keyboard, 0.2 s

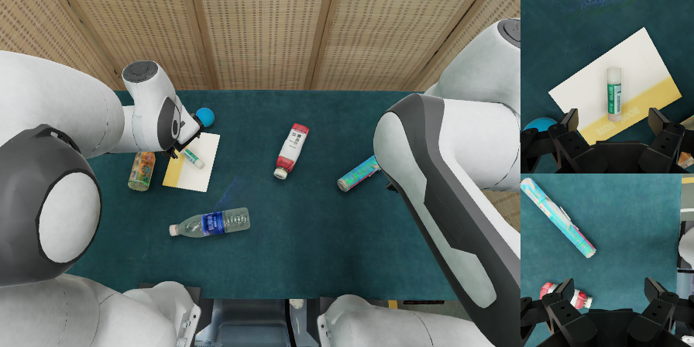R 264 537 227, -2 100 0, -10 -1 -99, 85. L -236 760 393, 2 100 1, -67 2 -74, 85. Camera 856, -1 93 37, 100 1 0

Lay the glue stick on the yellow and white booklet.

-
